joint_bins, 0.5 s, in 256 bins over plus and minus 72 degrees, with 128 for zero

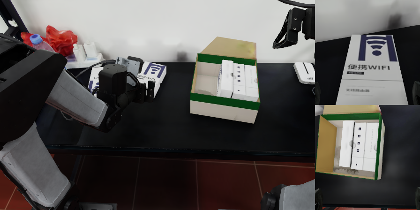R joints -20 83 93 -76 -19 -8, 313 -282 268, 48 17 -86, -7 -97 -23, 98. L joints -20 98 28 48 -4 -2, 402 101 72, 89 -24 -38, -26 -97 0, 98. Camera -83 -2 555, 62 6 -78, 5 -100 -3

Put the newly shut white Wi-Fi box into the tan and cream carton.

128 128 128 128 128 128 255 128 128 128 129 129 128 255
